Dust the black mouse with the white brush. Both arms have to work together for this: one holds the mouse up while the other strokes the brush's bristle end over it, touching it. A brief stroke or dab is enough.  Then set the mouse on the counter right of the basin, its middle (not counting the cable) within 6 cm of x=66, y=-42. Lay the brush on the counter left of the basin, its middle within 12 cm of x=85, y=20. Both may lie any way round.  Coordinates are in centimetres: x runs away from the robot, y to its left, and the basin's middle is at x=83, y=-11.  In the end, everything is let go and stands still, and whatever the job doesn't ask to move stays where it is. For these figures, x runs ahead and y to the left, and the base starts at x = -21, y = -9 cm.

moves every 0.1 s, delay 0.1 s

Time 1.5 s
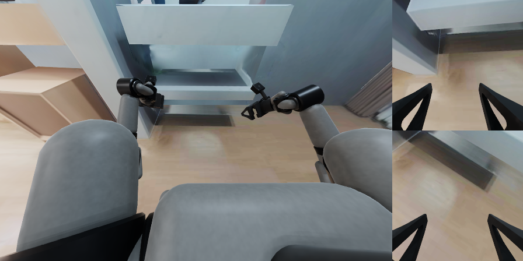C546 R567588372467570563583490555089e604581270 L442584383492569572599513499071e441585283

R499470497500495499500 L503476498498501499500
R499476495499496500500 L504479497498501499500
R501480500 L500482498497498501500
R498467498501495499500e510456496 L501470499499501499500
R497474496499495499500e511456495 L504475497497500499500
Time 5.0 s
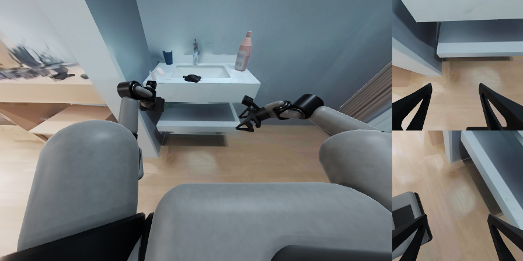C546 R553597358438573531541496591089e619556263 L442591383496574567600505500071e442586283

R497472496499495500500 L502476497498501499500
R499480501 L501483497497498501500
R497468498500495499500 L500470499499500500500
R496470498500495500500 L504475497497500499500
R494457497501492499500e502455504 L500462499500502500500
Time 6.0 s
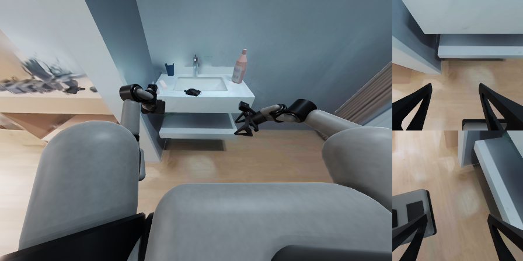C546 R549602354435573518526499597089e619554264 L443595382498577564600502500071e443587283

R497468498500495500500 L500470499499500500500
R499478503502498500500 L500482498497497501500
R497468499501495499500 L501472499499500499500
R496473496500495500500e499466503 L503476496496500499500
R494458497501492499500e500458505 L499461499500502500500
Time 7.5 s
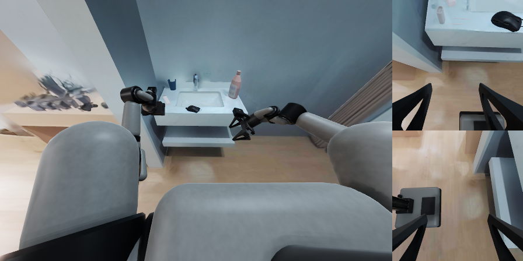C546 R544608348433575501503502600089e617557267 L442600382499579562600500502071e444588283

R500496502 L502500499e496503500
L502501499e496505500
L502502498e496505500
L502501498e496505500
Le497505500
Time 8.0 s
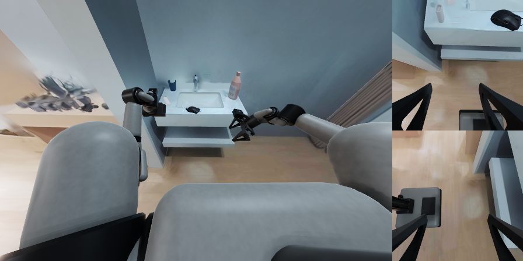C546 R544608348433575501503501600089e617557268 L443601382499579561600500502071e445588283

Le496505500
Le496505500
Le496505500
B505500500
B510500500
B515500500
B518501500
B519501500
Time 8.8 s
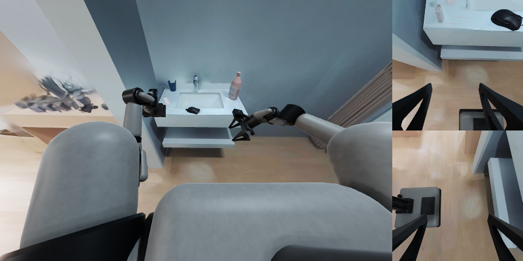C546 R544608349433575501503501600089e617557267 L443601381499580560600500502071e445588283

B519501500
B518501500
B518501500
B518501500
B518501500
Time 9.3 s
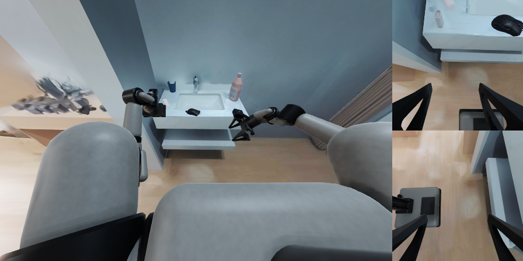C546 R544608349433575501503501600089e617557268 L443601381499580560600500502071e445588283

B519502500
B519502500
B519502500
B519502500
B519501500
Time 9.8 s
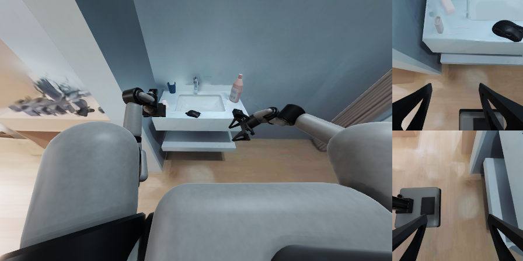C546 R544608349433575501503501600089e617557267 L443601381499580560600500502071e445588283

B519501500
B519501500
B518501500
B518502500
B518502500
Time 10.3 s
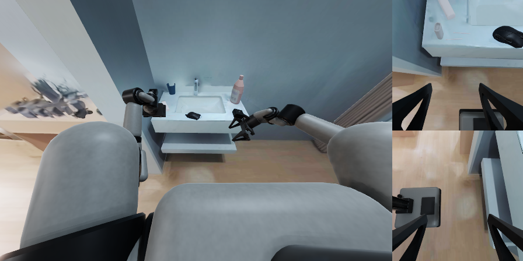C546 R544608349433575501503501600089e617557267 L443601381499580560600500502071e445588283

B519502500
B519502500
B519501500
B519501500
B518501500
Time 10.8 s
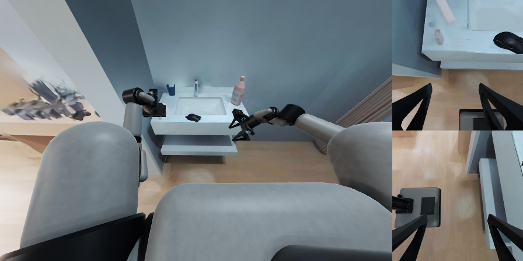C546 R544608349433575501503501600089e617557267 L443601381499580560600500502071e445588283

B518502500
B518502500
B519502500
B519501500
B519501500
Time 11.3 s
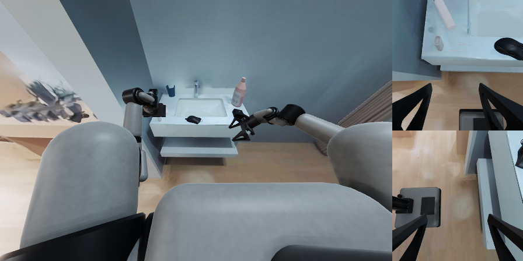C546 R544608349433575501503501600089e617557267 L443601381499580560600500502071e445588283

B519501500
B519502500
B519502500
B518502500
B518501500
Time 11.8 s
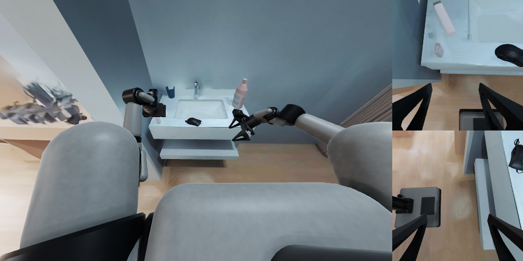C546 R544608349433575501503501600089e617557267 L443601381499580560600500502071e445588283

B518501500
B518501500
B519501500
B519502500
B519502500
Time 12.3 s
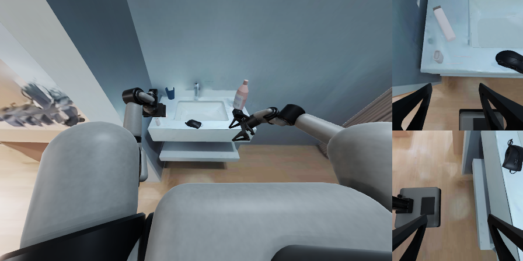C546 R544608349433575501503501600089e617557267 L443601381499580560600500502071e445588283

B519502500
B519502500
B519501500
B518501500
B518501500
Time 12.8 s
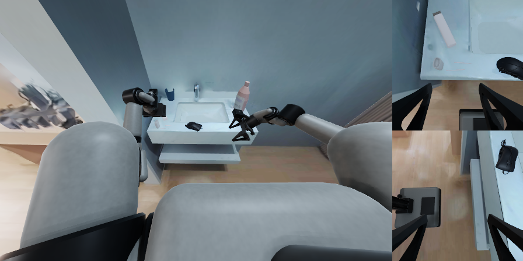C546 R544608349433575501503501600089e617557267 L443601381499580560600500502071e445588283

B518501500
B519502500
B519502500
B519502500
B519502500
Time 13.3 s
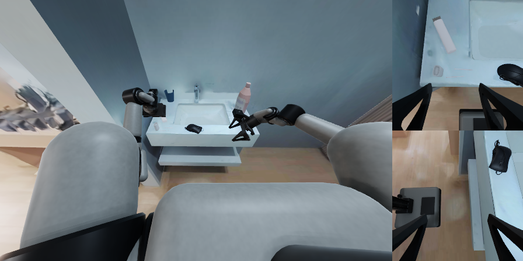C546 R544608349433575501503501600089e617557267 L443601381499580560600500502071e445588283

B519501500
B519501500
B518501500
B518501500
B518502500
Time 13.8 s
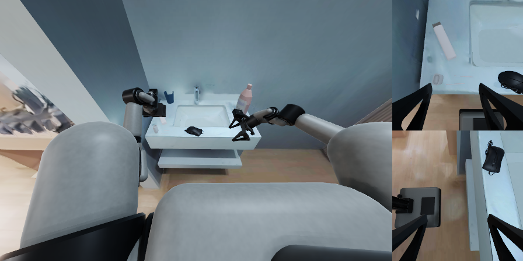C546 R544608349433575501503501600089e617557268 L443601381499580560600500502071e445588283

B519502500
B519502500
B519502500
B519501500
B519501500
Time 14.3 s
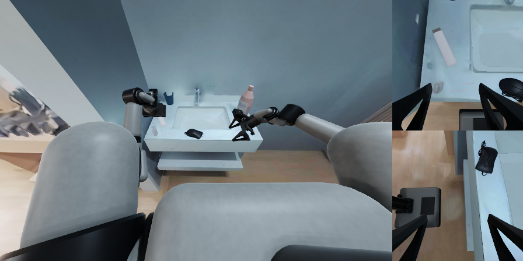C546 R544608349433575501503501600089e617557267 L443601381499580560600500502071e445588283

B519501500
B518501500
B518502500
B518502500
B518502500
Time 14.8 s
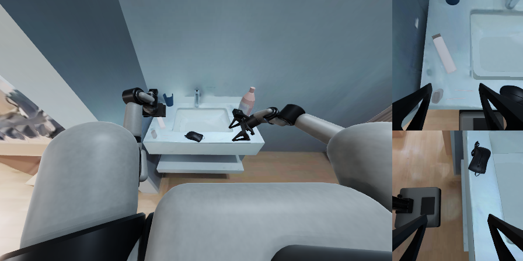C546 R544608349433575501503501600089e617557268 L443601381499580560600500502071e445588283

B519502500
B519501500
B519501500
B519501500
B519501500
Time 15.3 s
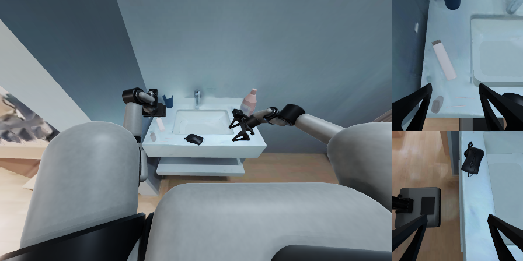C546 R544608349433575501503501600089e617557267 L443601381499580560600500502071e445588283

B519502500
B518502500
B518502500
B518502500
B519501500
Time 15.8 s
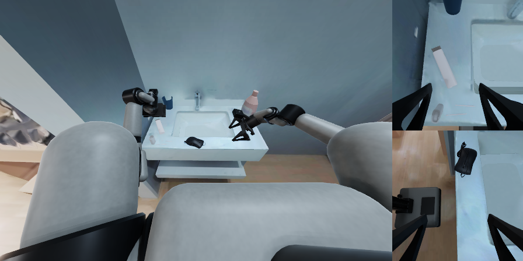C546 R544608349433575501503501600089e617557267 L443601381499580560600500502071e445588283

B519501500
B514501500
B509501500
hold
hold
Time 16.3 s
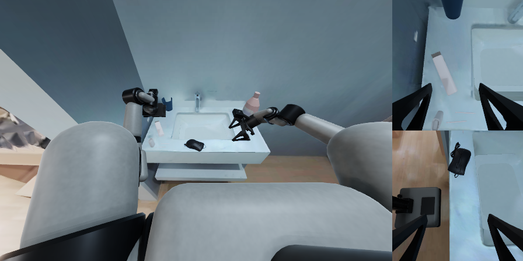C546 R544608349433575501503501600089e617557267 L443601381499580560600500502071e445588283

hold
hold
R489505500500503501500 L498508499499496500500
R478510500500506501500 L496516497498492500500
R468515498500507501500 L496522495497490499500
R464512498500507502500 L495520495497490498500
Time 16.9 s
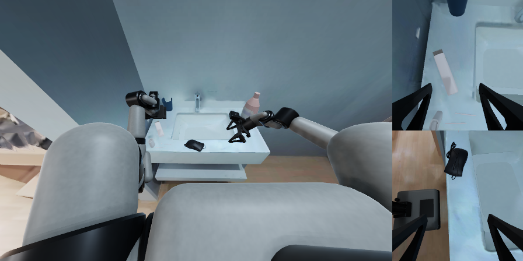C546 R539613349433574505509501600089e615561268 L442606381494581559600501508071e449591283

R470508501501506502500 L496516497498492498500
R471510501501506502500 L496519496497492498500
R469512501501507501500 L494521496497490499500
R469511499500506502500 L495519496497491499500
R469510500501507502500 L497519496497492498500
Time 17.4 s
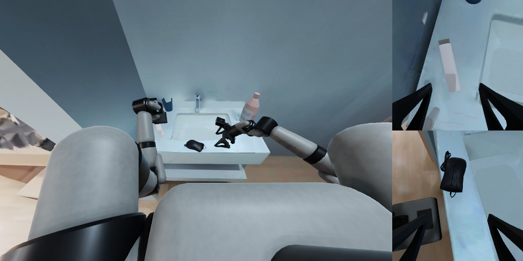C546 R524621348433573513520502598089e608573271 L440615379487583554597501523071e460595283

R471511502501508501500e483516507 L494518497498491498500
R472511499500506501500e484514507 L495518497498491498500
R486506501500504500500 L498512498499495499500
R490502505501504500500 L498509499499496499500
R489505503500504500500 L496509499499495499500e515500503
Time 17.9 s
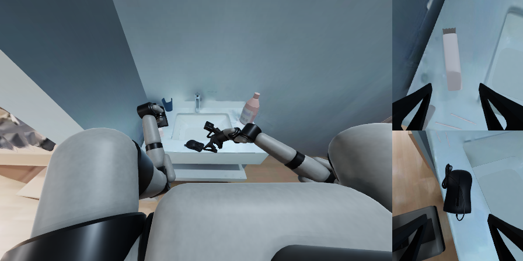C546 R511626347432571519529502596089e601580272 L439622377483585549594500533071e467596284

R487506501500503500500 L497510499499495499500e517500503
R490505500500503500500 L501508500500497498500
R493505500500503500500 L501507500
R494504501 L498508499500497499500
R495505501500502499500 L497508498499497499500e511499502
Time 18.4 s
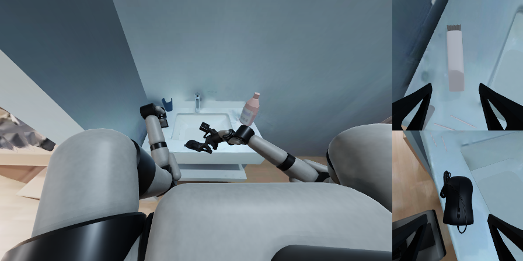C546 R506628348433570523533501594089e596585273 L438625377480586547592500539071e472596285

R495504501500503499500 L498507499
R495503500 L501505500500498498500
R496503500 L500505499
R500502501 L499504499
R502501501 L498503499e505499501
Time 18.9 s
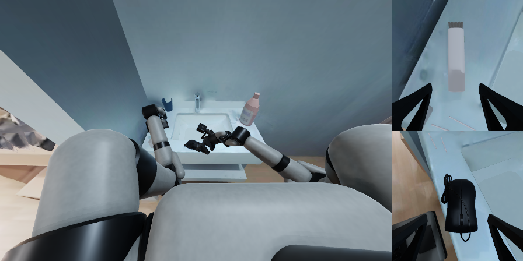C546 R503630348433570524535501594089e593587274 L438627376480586546591499542071e475596285

R502501501 L498503499e505499502
R502501501 L501502501
R502501501
L498500500
hold
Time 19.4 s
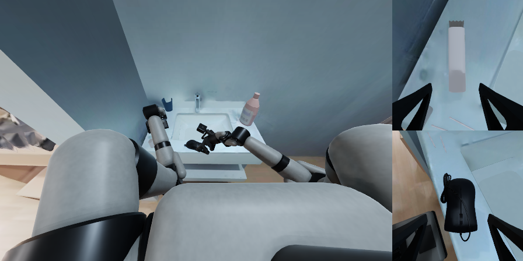C546 R503630348434571525536501593089e593587274 L437627376480586546591499542071e476596285

hold
hold
hold
hold
hold
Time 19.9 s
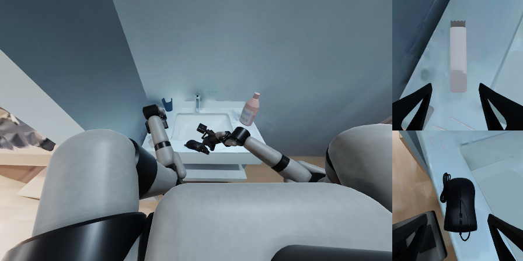C546 R503630348434571525536501593089e593587274 L437627376479586546591500542071e476596286

R495506503500502500500 L498509505499499500500
R490514506 L495518510
R491510503 L497512507
R491507502 L497506508
R491507505501501501500 L495506510
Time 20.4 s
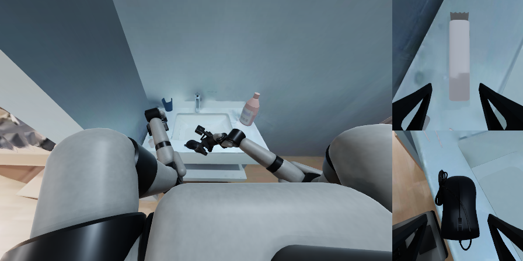C546 R501635350435572526538501592089e590589275 L436634378479587544590500543071e477595287

R490508504 L496510508e505493507
R492505503 L496508506500500501500e507493507
R494503502 L501502506
R495503502 L503500507
R495503502 L498501505
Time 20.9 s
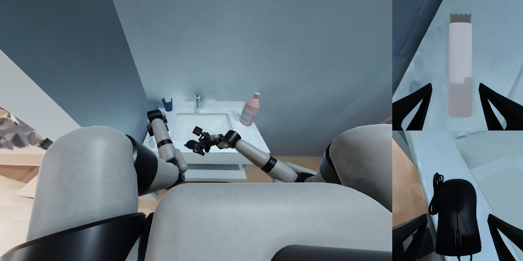C546 R498639352436572527539501592089e586590275 L434639381478587544590500543071e478593289

R494503502 L497504504
R496501501 L498502503
R495500501 L499500504
R495501501 L498500504
R496501501 L498500503
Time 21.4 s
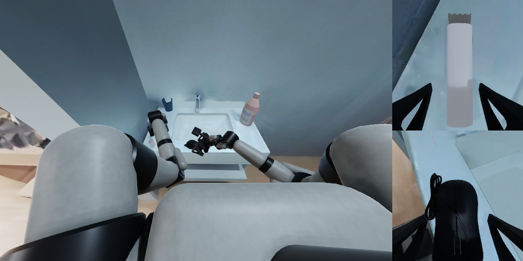C546 R497641352436572527539501592089e585591276 L434641382479587544590500543071e478592290

R497499501 L499499502
R498498501500500501460 L499497502500500501460e504496503
R498498501501500501460 L499497502500499501460e504496503
R499498500501500501460 L501498502500499500460
R499498500500500501460 L501497502500500500462
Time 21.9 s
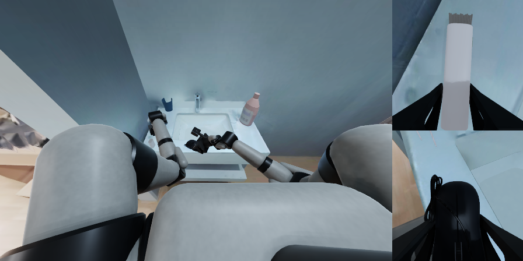C546 R496641353435571527539501592059e584592276 L433642383478587544590501544035e478591291

R499499500500500500460 L498497500500500501467
R499499499500500500460 L499498500500500500467
L500499500500500500467
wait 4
R500497500 L504488499500503500490
R500494500 L509477499500506500490
R500491500 L512474499501512500490
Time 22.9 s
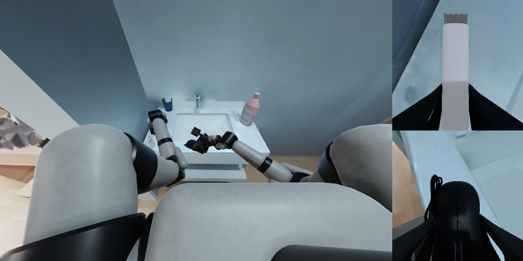C546 R496641353436571527539501592059e584592276 L435639383479587545591501541033e476591290

R500488500 L510479496500517500490
R500487501500498501490 L508486491499519500490
R500487501500497501490 L506487489499519501490
R503487503501496500490 L510485490499519501490
R502484504501495500490 L511485489499519501490
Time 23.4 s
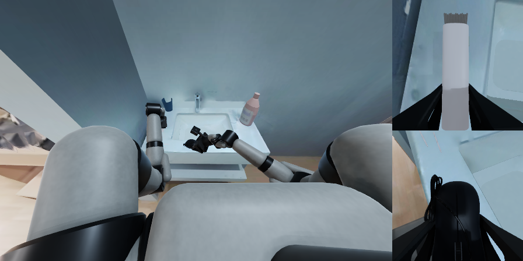C546 R495638352434571525538502593059e585591277 L441627382494586550599500511033e461594284

R503484504501494500490 L512486488499519500490
R502484504501494500490 L512487487499519500490
R502485505501494500490 L513489487499519501490
R502485506501494500490 L514488487499519501490
R504486507501494500490 L515487487500519500490
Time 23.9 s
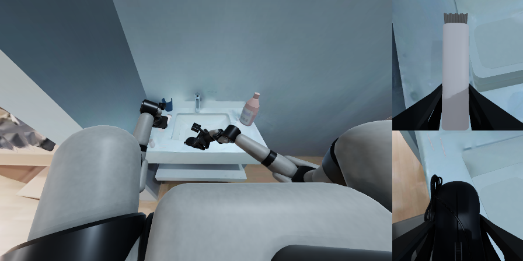C546 R496633353432571520529502596059e587587280 L448621376511587548597500477033e442590278

R506488507500494500490 L515486489500520500490
R507490508500495500490 L515489488498520502490
R507489509501495500490 L515489487496519503490
R507490508501495500490 L515487487496519503490
R507490509500495500490 L515487488496519504490e476460505
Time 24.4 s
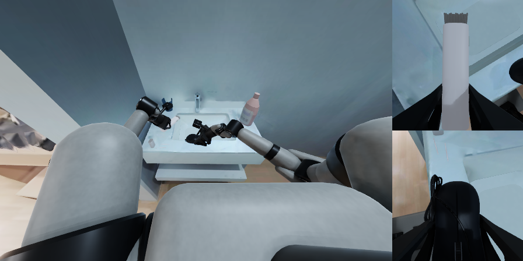C546 R497629355430571513520502598059e589583283 L457616370524589538584500446033e428579275

R508491509500494500490 L514488488496519504490e479458506
R507490510501494500490 L512487489497518505490
R508491510501495500490 L510488489497517505490
R508492510501495500490 L513489488497518504490
R508493509501495499490 L511489490497517504490
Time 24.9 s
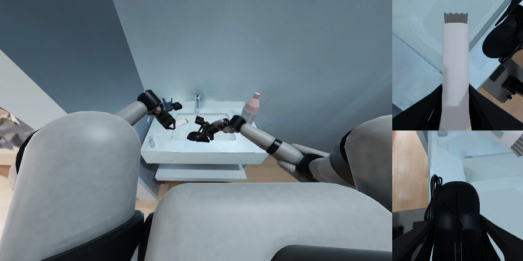C546 R500626358429570507512502599059e589579286 L466611363528593522561500421033e420561278

R507493509501496499490 L508489492498514504490
R506492508501496500490 L507491494499511504490
R504494506 L503495497499506502490
R504494505 L504496497499506501490
R504494505501498499490 L504497496499506502490
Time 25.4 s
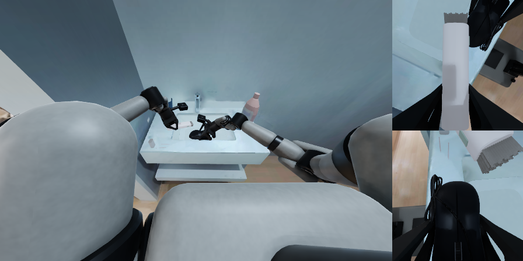C546 R502626361429570503507503600059e590577288 L470608360527595514545501411033e418552279

R504494506 L505497495499506502490
R504494506501498500490 L505496496499507501490
R503493505501497500490 L505496495499507501490
R503493505 L504497495499506502490
R501493505 L503498497499503501490
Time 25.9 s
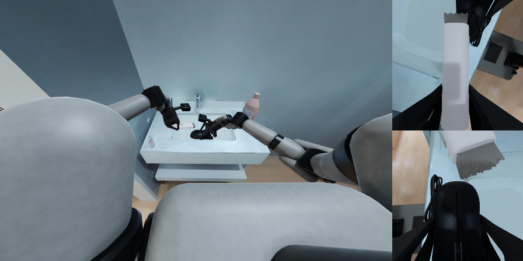C546 R504626362429571501504503600058e590576288 L472606358525596510534501406033e418548280

R500494504 L502499499
R500494503
R500494503
R500494503
R500495502
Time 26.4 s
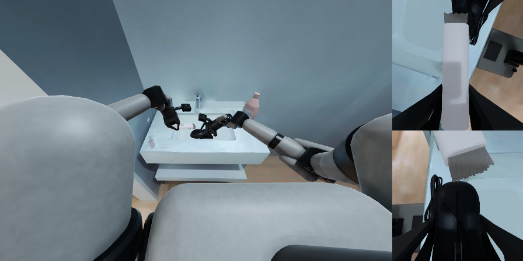C546 R504625362429571501504502600058e590576289 L472606357524597509533501406033e418547280

R500497501
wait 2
L500502499
L501504497
L501503497
L501505497
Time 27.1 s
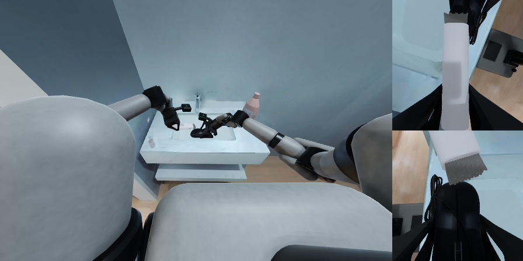C546 R504624363429571501503502600058e590575289 L473607357524597508533500405033e418548280

L503505497
L502504497
L501505498
L501506499
L501507499
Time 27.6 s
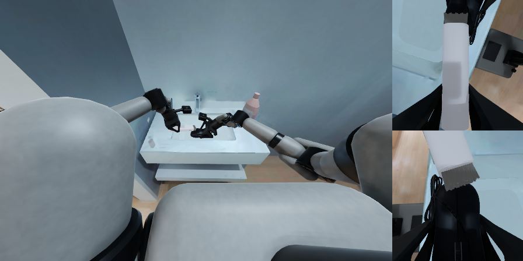C546 R504624363429571501503502600058e590575289 L473609356525597508532500405033e418549280

L500508499
L500507500
L500508500
L500508501
L500510500
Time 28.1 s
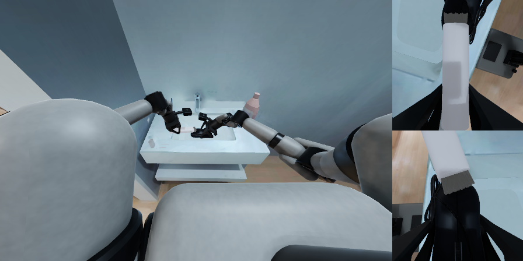C546 R504624363429571501503502600058e590575289 L474611355525597508532500405033e418550280

R499498499 L500500500
R498498499 L500500500
R498498499
R498498499
R498498499 L503499499
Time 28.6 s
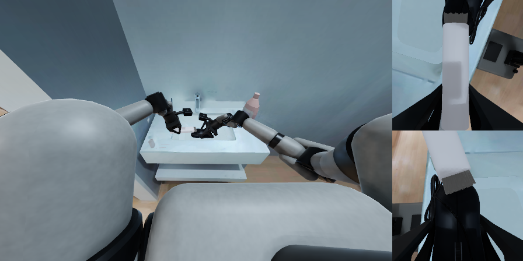C546 R505625363430571501504502600058e590575289 L474612356525596509532500405033e419551280

R498498499 L507497499
R499498499 L510497499
L510497498
L501500498
L494502498
